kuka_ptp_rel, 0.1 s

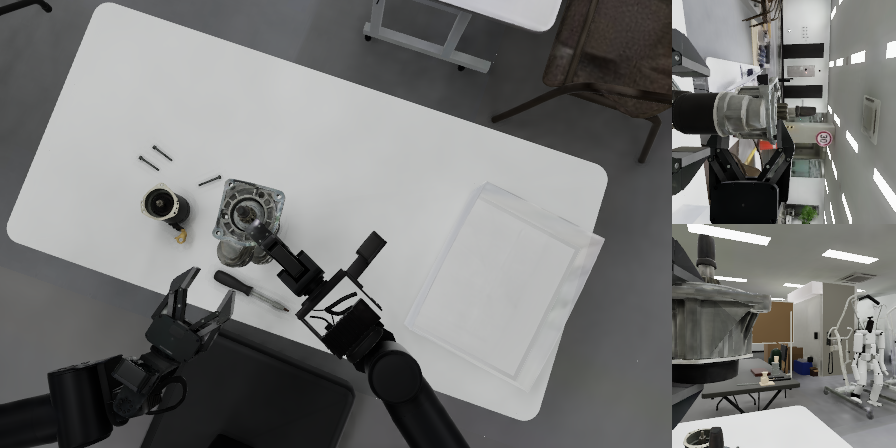R joints -38 -44 60 -109 -142 12 -1, 456 46 325, 40 92 -3, -1 -3 -100, 75. L joints 20 41 -40 -142 14 9 44, 353 83 304, 98 -19 1, -19 -98 0, 61. Camera 430 -98 1156, 9 4 -99, 36 -93 0

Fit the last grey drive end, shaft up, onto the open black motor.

R: PTP_REL {A1 -0.02, A2 0.02, A3 -0.04, A4 0.19, A5 -0.06, A6 0.32, A7 0.07}
R: GRIP(34.0)
L: GRIP(59.3)
